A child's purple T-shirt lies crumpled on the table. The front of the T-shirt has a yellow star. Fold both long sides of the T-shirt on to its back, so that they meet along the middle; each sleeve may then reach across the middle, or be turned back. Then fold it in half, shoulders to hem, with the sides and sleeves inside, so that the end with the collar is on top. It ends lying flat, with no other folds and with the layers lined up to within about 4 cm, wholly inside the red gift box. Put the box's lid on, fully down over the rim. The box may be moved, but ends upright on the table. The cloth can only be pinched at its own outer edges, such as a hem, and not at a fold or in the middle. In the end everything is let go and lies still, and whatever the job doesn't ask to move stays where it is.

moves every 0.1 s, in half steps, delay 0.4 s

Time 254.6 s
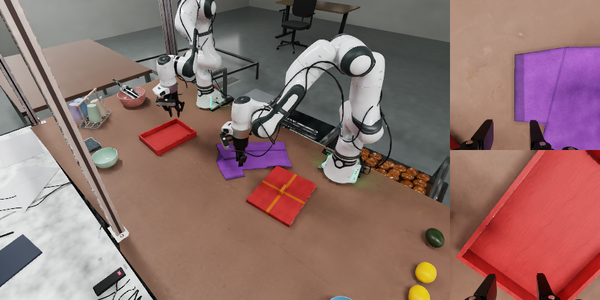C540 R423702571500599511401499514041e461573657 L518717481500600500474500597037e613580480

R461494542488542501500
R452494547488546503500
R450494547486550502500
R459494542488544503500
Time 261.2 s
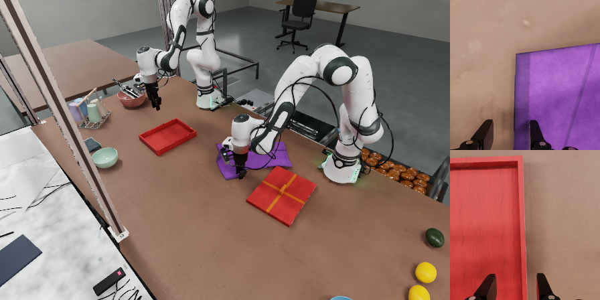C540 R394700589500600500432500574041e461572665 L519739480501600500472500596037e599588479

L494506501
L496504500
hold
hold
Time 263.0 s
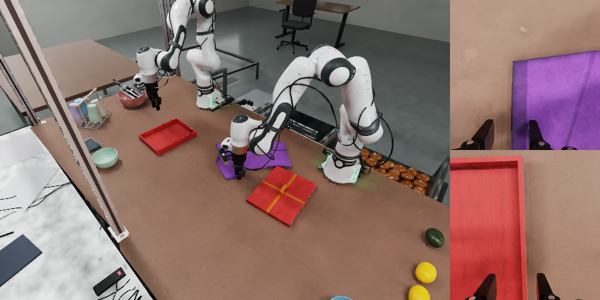C540 R394700589500600500432500574041e461572665 L517740480500600500472500596027e598590480

L502498502502500500489
L502498504
L501498506
L501498506
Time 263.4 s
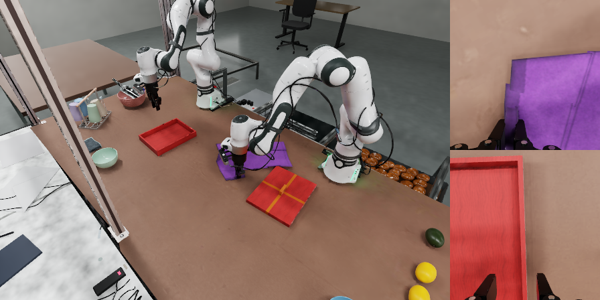C540 R394700589500600500432500574041e461572665 L517740480500600500472500596012e598590480

L502498504
hold
hold
hold
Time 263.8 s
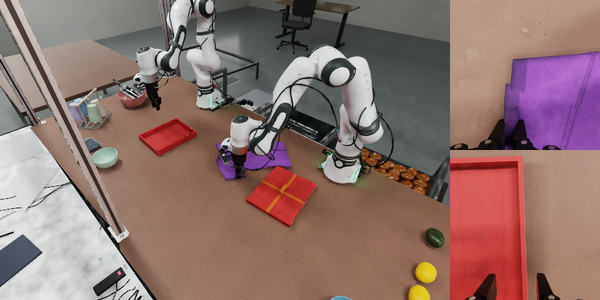C540 R394700589500600500432500574041e461572665 L517740480500600500472500596012e598590480

L502496500
L503480506498502504490
L503464510497504510490
L505432523494510517490
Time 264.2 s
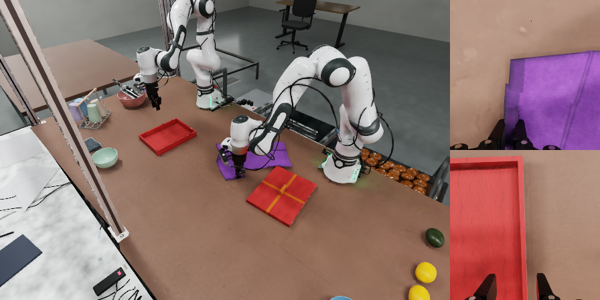C540 R394700589500600500432500574041e461572666 L517740480500600500472500596012e598589480

L511408531491514525490
L515386546491518527490
L518376554491520525490
L517374562490520519490
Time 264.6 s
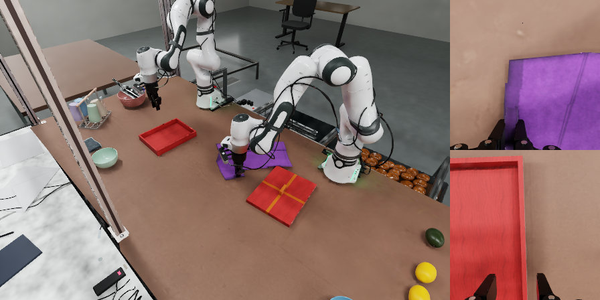C540 R394700589500600500432500574041e461572666 L516738481497600500473499596012e600588480

L512378568490520515490
L509386578487516509490
L506392585485512504490
L501406595480508502490
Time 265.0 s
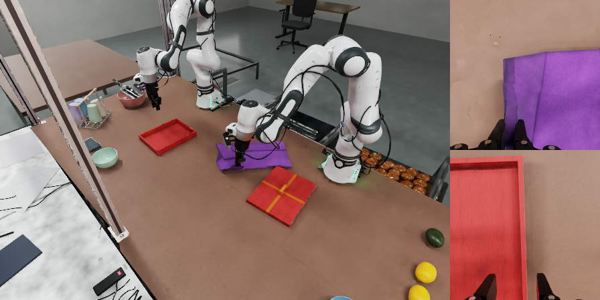C540 R394700589500600500432500574041e461572666 L516720490483599499484498599012e614580483

L494418602476504501490
L486444601474502501490
L481468598474498501490
L478486584476498499490
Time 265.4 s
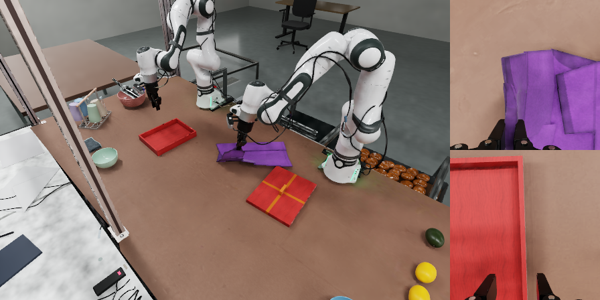C540 R394700589500600500432500574041e461572666 L517705501480598497492502600012e625575485

L473512579476496499490
L467534581476496499490
L465544575478496501490
L463560574482496502490
